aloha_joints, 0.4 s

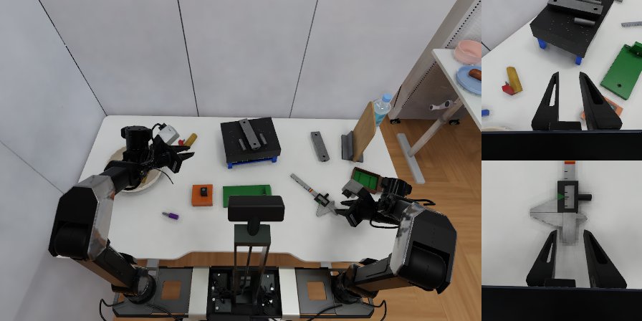R joints -23 83 -32 21 35 -62, 223 -319 47, 45 42 -79, 69 -73 1, 34. L joints -7 91 -53 -4 -38 24, 358 181 168, 56 -68 -47, -78 -63 -1, 27. Camera -133 22 853, 56 -1 -83, 0 -100 1
[-0.114, 1.591, -0.933, -0.075, -0.671, 0.414, 0.28, -0.403, 1.443, -0.558, 0.364, 0.618, -1.082, 0.35]

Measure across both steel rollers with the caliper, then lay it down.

[-0.114, 1.591, -0.933, -0.075, -0.671, 0.414, 0.28, -0.455, 1.448, -0.554, 0.394, 0.634, -1.138, 0.35]
